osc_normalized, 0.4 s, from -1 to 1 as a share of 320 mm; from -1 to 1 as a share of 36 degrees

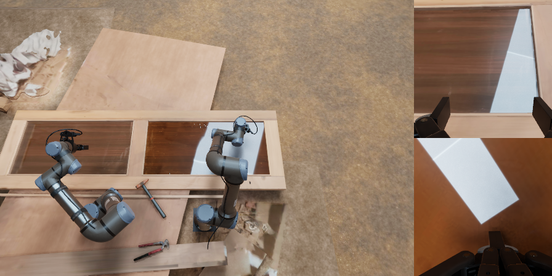R 582 -604 21, -1 0 -100, -78 -63 1, 1. L 367 419 392, 46 0 -89, -1 -100 0, 87. Camera -373 -358 1977, 45 -1 -89, 0 -100 1

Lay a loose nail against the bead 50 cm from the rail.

[0.000, 0.000, 0.035, 0.000, 0.000, 0.000, 1.00, 0.000, 0.000, 0.000, 0.000, 0.000, 0.000, -0.99]
